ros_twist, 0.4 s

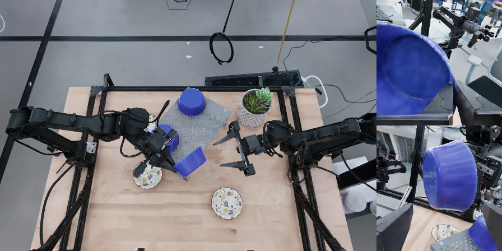R -51 -93 272, -31 95 7, 94 29 19, 66. L -108 51 303, -59 -76 -27, -81 54 24, 3. Camera -300 -5 1033, 42 2 -91, 1 -100 -1

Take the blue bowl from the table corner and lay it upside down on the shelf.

right_twist: {linear: {x: 0.004, y: 0.001, z: -0.002}, angular: {x: -0.02, y: 0.00, z: 0.00}}
right_gripper: {position: 0.066}
left_twist: {linear: {x: -0.003, y: 0.001, z: -0.004}, angular: {x: 0.02, y: -0.01, z: 0.01}}
left_gripper: {position: 0.000}
